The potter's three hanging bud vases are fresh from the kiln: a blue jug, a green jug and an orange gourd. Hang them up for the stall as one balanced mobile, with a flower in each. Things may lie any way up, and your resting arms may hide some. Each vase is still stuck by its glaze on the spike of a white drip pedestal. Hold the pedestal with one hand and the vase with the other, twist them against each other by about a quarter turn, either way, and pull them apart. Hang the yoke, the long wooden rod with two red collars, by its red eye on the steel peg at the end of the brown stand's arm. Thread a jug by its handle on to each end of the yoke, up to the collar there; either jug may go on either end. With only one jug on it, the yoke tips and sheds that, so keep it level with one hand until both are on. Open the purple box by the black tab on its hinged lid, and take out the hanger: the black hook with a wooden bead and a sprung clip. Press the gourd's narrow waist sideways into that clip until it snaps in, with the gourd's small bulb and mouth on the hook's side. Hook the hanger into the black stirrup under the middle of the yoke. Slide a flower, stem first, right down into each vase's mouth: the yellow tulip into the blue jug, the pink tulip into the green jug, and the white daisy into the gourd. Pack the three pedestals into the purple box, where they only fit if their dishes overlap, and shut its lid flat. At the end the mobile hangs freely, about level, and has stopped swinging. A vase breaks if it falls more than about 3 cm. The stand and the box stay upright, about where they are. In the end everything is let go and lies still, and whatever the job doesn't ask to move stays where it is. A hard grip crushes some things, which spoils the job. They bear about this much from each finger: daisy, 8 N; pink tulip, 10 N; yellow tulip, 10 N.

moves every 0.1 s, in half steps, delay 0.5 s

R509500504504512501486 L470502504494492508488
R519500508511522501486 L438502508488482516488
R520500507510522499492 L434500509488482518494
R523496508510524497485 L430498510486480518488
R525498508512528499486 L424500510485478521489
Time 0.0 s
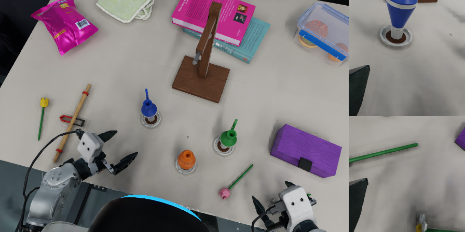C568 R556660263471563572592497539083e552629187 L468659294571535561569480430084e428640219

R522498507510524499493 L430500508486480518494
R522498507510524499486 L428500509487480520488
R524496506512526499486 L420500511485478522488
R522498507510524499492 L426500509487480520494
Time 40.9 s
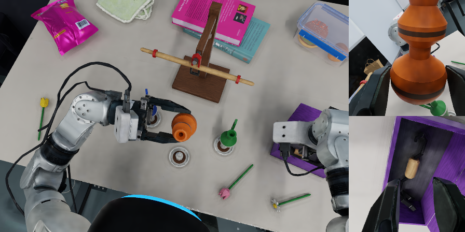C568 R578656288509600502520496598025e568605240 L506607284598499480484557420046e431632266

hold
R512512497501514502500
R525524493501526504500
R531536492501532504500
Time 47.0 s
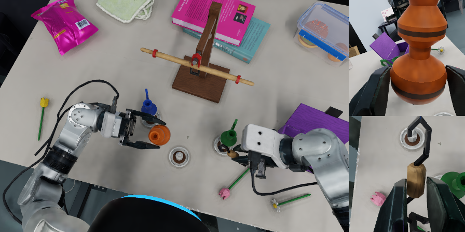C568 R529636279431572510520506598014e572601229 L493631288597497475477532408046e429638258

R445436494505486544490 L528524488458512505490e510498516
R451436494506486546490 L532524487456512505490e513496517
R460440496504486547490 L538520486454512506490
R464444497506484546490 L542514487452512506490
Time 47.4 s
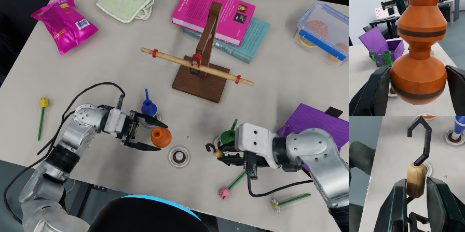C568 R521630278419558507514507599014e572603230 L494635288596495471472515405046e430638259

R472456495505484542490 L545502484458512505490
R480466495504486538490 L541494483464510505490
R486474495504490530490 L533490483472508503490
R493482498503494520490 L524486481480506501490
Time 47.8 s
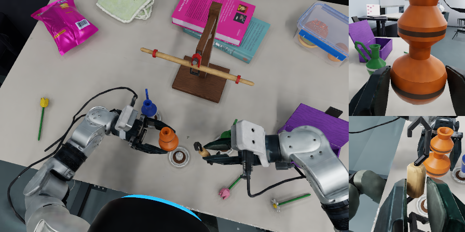C568 R512621276407538501504508600014e571606232 L499638287594491467467492406046e432638261

R499486498503498510490 L518484483485506500490
R502490499 L514482482489506499490
R499490498 L512484484491504498490
R500490500 L512484484493504498490
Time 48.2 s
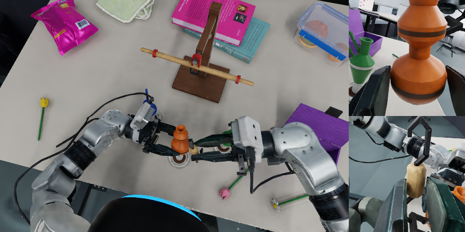C568 R507615276401515493494506600014e569611235 L506640285593487466463469412046e435639263

R502490499 L510486485494504500490
R499492498 L509488485494504500490
R499496498 L506490490496504499490
L502494493
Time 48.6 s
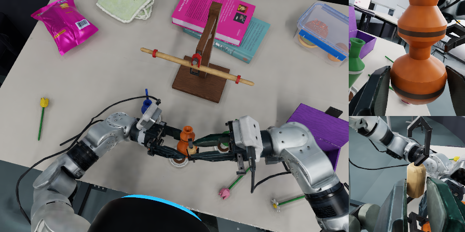C568 R506615276401511492492506600014e569613235 L508638283593485465462461416046e435639264

L503496495
L501494496
L501494496
L501494496
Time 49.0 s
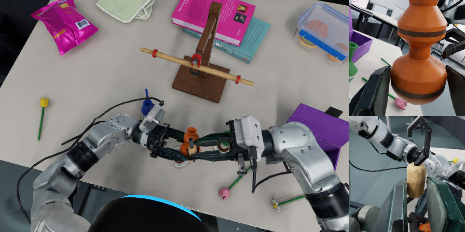C568 R506613276401509492492505600014e569613235 L510636282592484465462458418046e435639264

hold
hold
hold
hold
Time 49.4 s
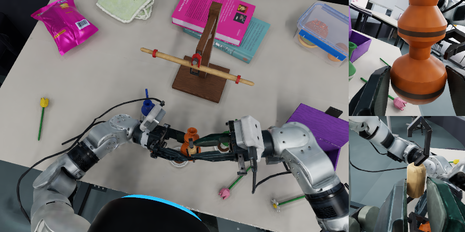C568 R506613276401509491492505600014e569613235 L510636281592484465461457418046e435639264

L502500499494498493490
L503500497489494488490
L503498497486490485490
L502496499486490485490
L501492498490492484490
L503492495490492484490
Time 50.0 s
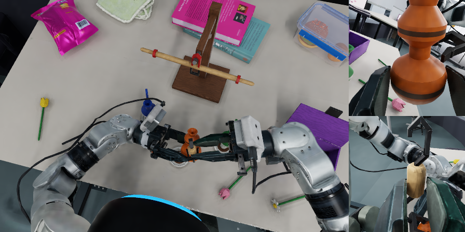C568 R506613275401509491492505600014e569613235 L510636281592483464460457419046e435639263

L502492491493494489490
L501490489496496493490
L500488485
L500488485
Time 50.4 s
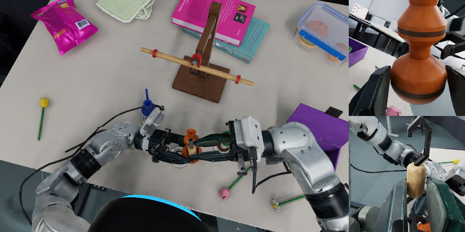C568 R506613275401509491492505600014e569613235 L511636280591473470460453421046e436642260

L502488483
L502488483
L499488482
L501484479
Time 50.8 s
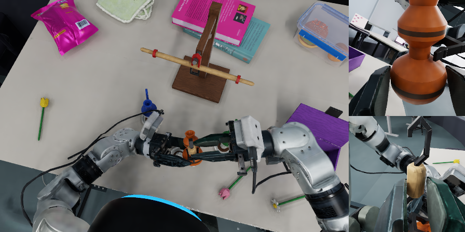C568 R506613275401509491492505600014e569613235 L511634279591467473460452422046e436643258

R501502504 L500482475
R502502506 L501478471501504496490
R502504506 L500480475500506494490
R502504508 L499484482500506494490
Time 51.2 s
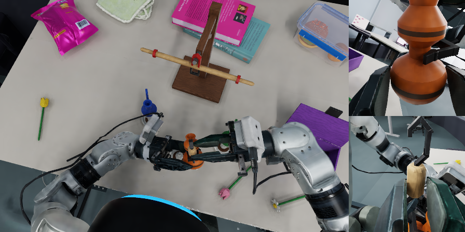C568 R506613275401509490491505599014e569613235 L511633277591468475461452421046e435643256

L498496494
L499498498
L498500501
L499502502
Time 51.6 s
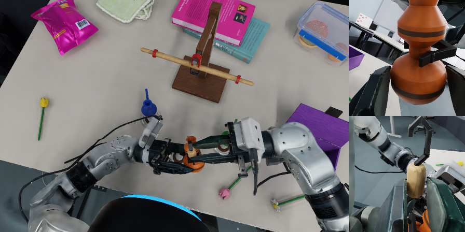C568 R506613275401508490490505599014e569613235 L511632274592469476463451421046e433643254

hold
hold
hold
hold
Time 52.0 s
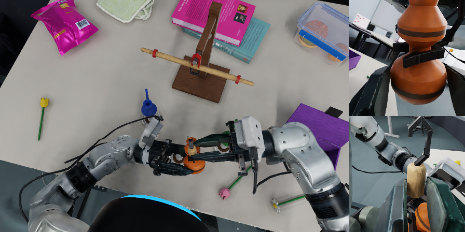C568 R506613275401508491491505600014e569613235 L511631274592468475462451421046e433643255

hold
hold
L499500498500500500517
L500500500500500500517
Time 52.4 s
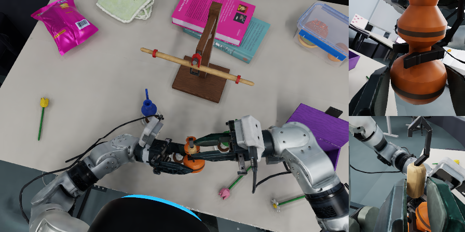C568 R506613276401509492492505600014e569613235 L511631275591467474461452422046e434643255

L500502500500500500512
R499496498
R499496498
R498496499 L501504502
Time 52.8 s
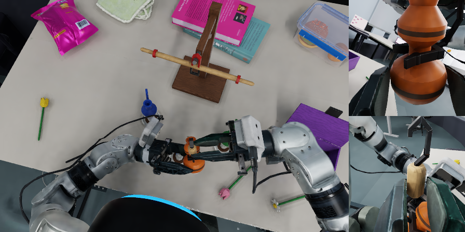C568 R506613276401509492492505600014e569613235 L511631274591467474460452422048e434643255

R498496499
R499496498 L473510509
L446514516501498502500
L429510527507490504500
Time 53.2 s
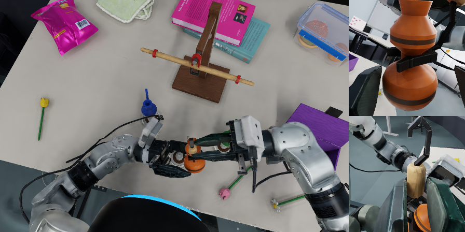C568 R506614276401510492492505600014e569613235 L511631274590466474459453422062e434643255

L430498531511484503500
R504508524504514501490 L436486531517478508486
R510516547508530500490 L440478530521474509486
R514524562510542499490 L450470530526470512492
R512526563510544499490 L457468532528466511500
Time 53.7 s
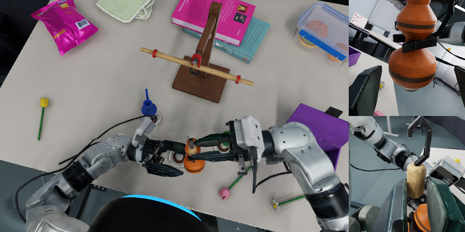C568 R506613276401509491492505600014e569613235 L506634276591468474461452421062e431642254

R511526559510542499490 L468466529528466513486
R510524553512542499490 L478466526528466513486
R508524546512542499490 L493466522528466513493
R506522540512542499490 L503470520529466515500
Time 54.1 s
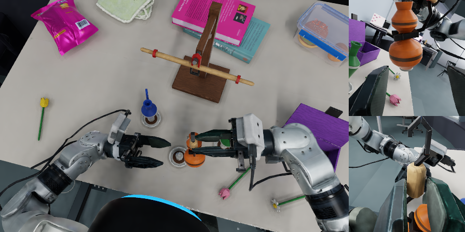C568 R507615280400509502502503600014e569614234 L494634280596477484476457413049e423636250

R504520530512540499490 L519470516529466517490
R502520524514540498490 L528472511529468517490
R499520513514540498490 L541472506527468518495
R498518507514540498490 L547478504525466518500
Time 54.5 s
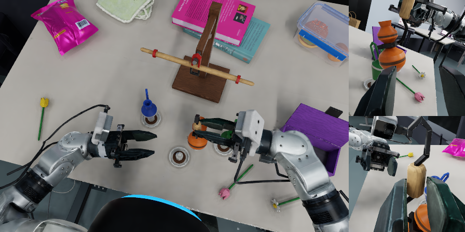C568 R510620290405509529529497596014e569617232 L489630284599487502498469405035e417630245

R495518497512536497490 L552482501524470519500e515516525
R492516492510532497490 L549488497519474518500
R491514490510526497490e488530476 L541494498514478515500
R491508490506514498490e490524484 L524504496507486511500
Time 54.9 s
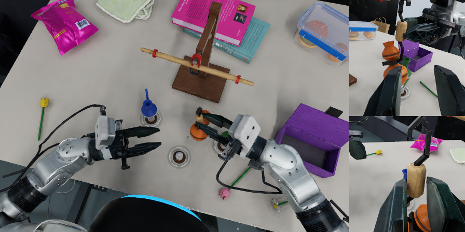C568 R511624296416507554553492584014e569620228 L493625287598494521520485403026e416629243

R495510489508518498490 L510508497502494506500
R496512486510524497490 L500508500
R491516482508524498490 Le493488506
R489512480506520498490 Le493486506
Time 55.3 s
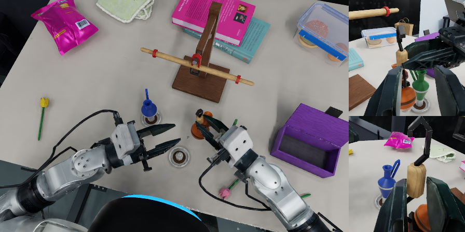C568 R512627296431504572571487569014e568624223 L502620287593499537537501407026e418631247

R489512480506518498490
R489512480506516498490
R489512480506516498490
R489510482504512499490
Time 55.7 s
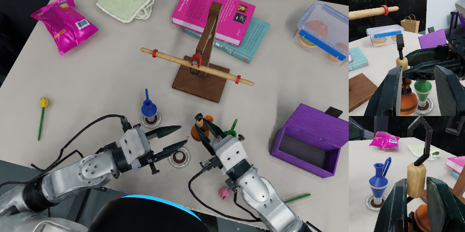C568 R512629295441501581580484558014e566628220 L504621287591501541541504409026e419632250

R488506487
R489504490 Le495490505
R489502490 Le495490505
R489502490
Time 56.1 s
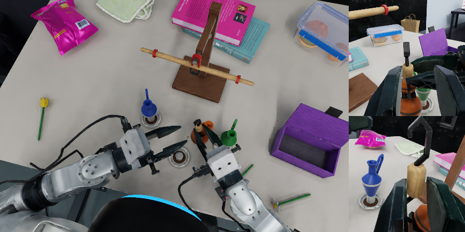C568 R512631293452499588586482547014e564631217 L504621287591501541541504409026e419631250

R489502490
R492502494
R495500495
hold
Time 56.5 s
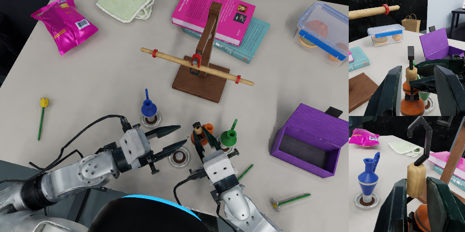C568 R511632292456498590588480542014e563633216 L504621287591501541541505409026e418630250

hold
hold
hold
L513502509499496498500
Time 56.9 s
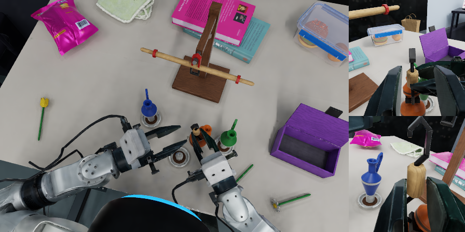C568 R510632291456498590588480543014e562633216 L504621287591501541541505409026e418629251

L523504517497494495500
L520510513495496497500
L516514512
L518508512
L520504511498498501500
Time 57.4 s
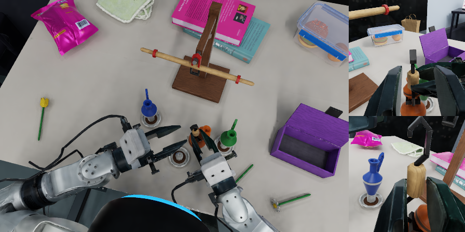C568 R510632291455498590588481543014e562633216 L504621287591501541541504409026e419630251

L512508507
L510506506
L512504507e508498516
L517502508
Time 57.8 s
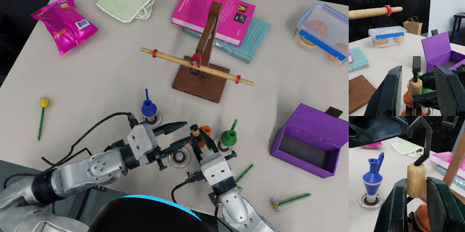C568 R510632291455498590588481543014e562633216 L508621289590499543543501410026e422633254

L514502507
L509500504
L507502502
L504502501500500500474
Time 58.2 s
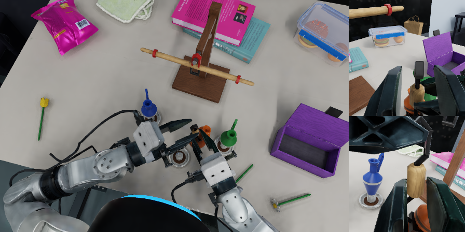C568 R510632291455498590588481543014e562633216 L510621291590500544544501410026e425634257

L502500499500500500474
L502498499502500499488
L501498502502498499494
L501498502502498499494
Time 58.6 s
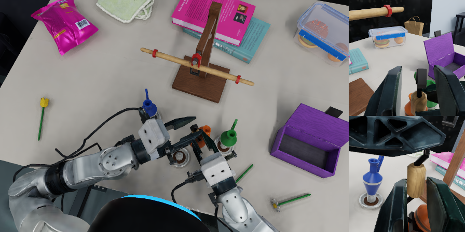C568 R510632291455498590588481543014e562633216 L512622292590500544544501410026e426634259

L501498502502500499494
hold
hold
hold
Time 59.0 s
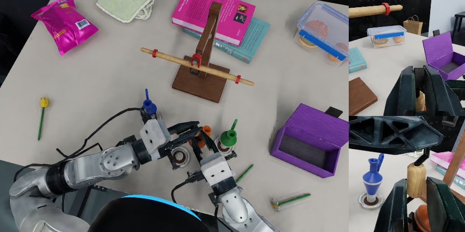C568 R510632291456498590588481543014e562633216 L513622292590500543543500410007e427635259

hold
R500500500500500500522
R500500500500500500522
R500500500500500500517
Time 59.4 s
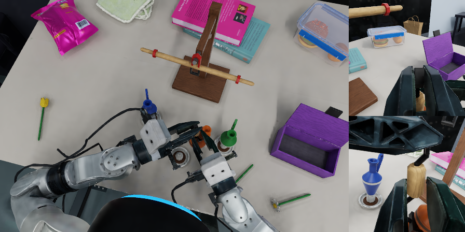C568 R510632291456498590588481543014e562633216 L513622292590500544544501410007e427635259

L501496496
L501496496
L501496496
hold
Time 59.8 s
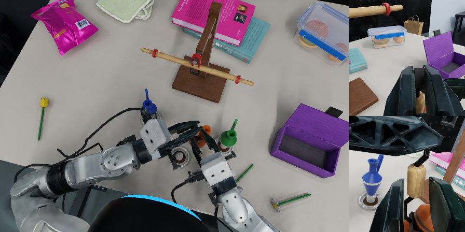C568 R510632291456498590588481543025e562633216 L513622292590500544544501410007e427635259

R499502498498488499500 L500500494502514501494
R498500492495474497500 L501500489505526503494
R498498492493464498500 L503500489505536505494
R497492490493460498500 L503496487505540505494
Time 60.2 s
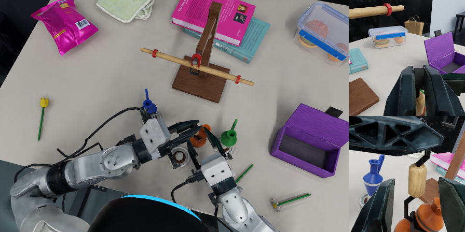C568 R510632291455498589588481543035e562633216 L513622292590500544544501410007e427635259

R500492492493458498500 L503498487505542505494
R502492491493458498500 L501498487505542505494
R502492493494460500500 L499500488507542504494
R504492493494460500500 L498500486505542505494
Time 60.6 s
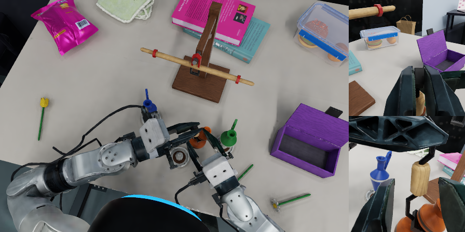C568 R509632290446501584583480553035e564631216 L513622291594501535534504406007e426633260

R506494492493460498500 L498502486505542505494
R508494492493460498500 L498502486506542507494
R509494494493460496500 L499504488506542507494
R509494494493460498500 L497504488506542507494
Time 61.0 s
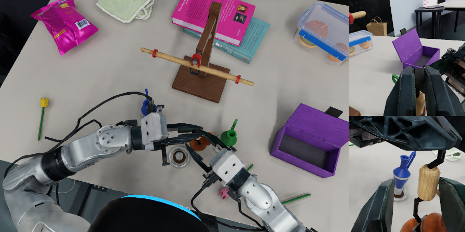C568 R508632287426506567565481573035e568625218 L514621287600503509508509401007e426630264

R509496494491462498500 L497504488505542505494
R511498493491464498500 L497504488505540505494
R512496497493472498500 L498504492505530505494
R510496499496480499500 L497504497503520503494
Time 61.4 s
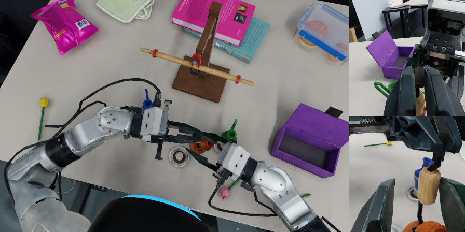C568 R508631285411510545543483589035e569623222 L514621284598506481481514403007e429628268

R507496502496492501464 L498502501501510502494
R505494505499498502464
R505492505501500502479 L500496506
R505492503501500502485 L501494510
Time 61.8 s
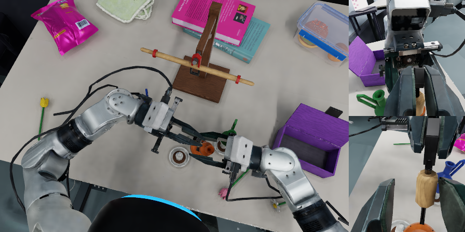C568 R508631283403514520518486597035e568622228 L514621281590510457456517412007e434626274

R505492503501500502485 L501494510
R505490503501500502485 L501494510
R504492501 L500496508
R502494499 L500498506
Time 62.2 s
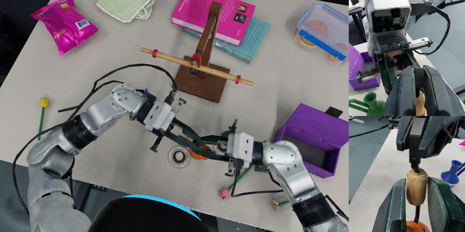C568 R508632283402514515513488598016e567622231 L514622279586512450448516416007e437626275

R502496499 L499498504
R502496499 L499498504
R502496499 L499498504
R502496499 L499498504
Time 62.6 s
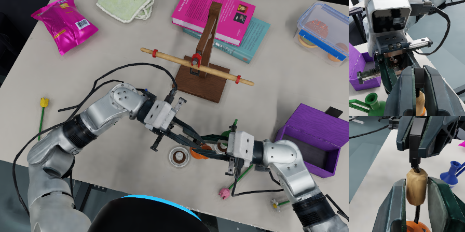C568 R508631283402514515514488598015e567622231 L514621280586512450449517416007e437626275

R502496499 L499498504
R502496499 L499498504
L500500506
L499500504
L499500504500498500528
L499500504500498500528
R501498504 L498502501501500502520
R502498506 L498502492
R502498506 L500502492
R501498504 L500502494
L501502496
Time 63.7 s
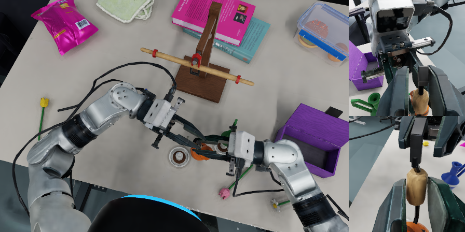C568 R509631282402514513512489599015e567622231 L514621281587511452451517415022e437626275

L473500509498500501500
L448496522498496499500
L432492524497486495500
L432488518494478491500
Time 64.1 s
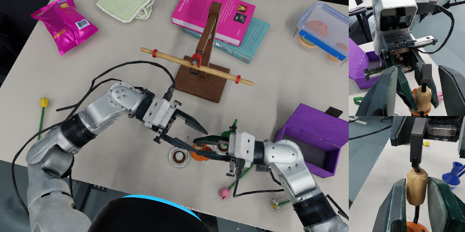C568 R509631282402514514512488599015e567622231 L513621281587512452451517415034e436625275

R500500515499516502490 L436488507493470487500
R497498530499530504490 L439484506492464486500
R495498536499540504490 L444484517494462485500
R494496539499542504490 L449482528495460487500
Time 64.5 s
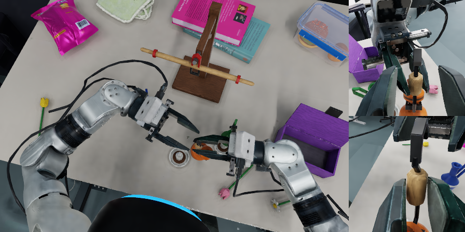C568 R509631283402514514513488598015e567622231 L508622283587513453452515414034e433625273

R494498539499542504490 L453484550493456489500
R494498539499542504490 L452488562494456491500
R495498536499538504490 L460490577494458491500
R494498531499534504490 L463496586493460496500
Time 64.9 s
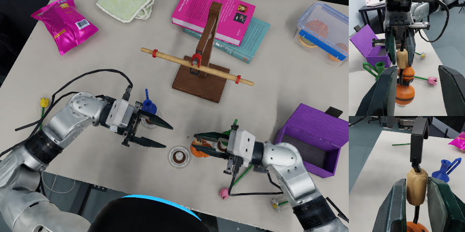C568 R509631286404512526525489596015e568622229 L496623285595508470469510405034e422623263

R494498524501528502490 L470498574493468498500
R493500522501526502490 L472502574491470498500
R493502522501526502490 L471504580491468498500
R493502520499526502490 L471506586491466498500
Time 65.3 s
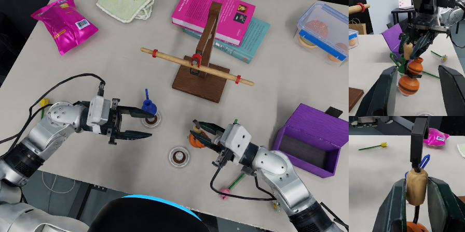C568 R509630294414509551550491586015e568623228 L488622293600502494494507400034e416621256

R492502525499532502490 L479508555492478500500
R492502531499536504490 L486510526494488500500
R491500536501540504490 L492508508e501508498
R493500537501540502490 L493504506
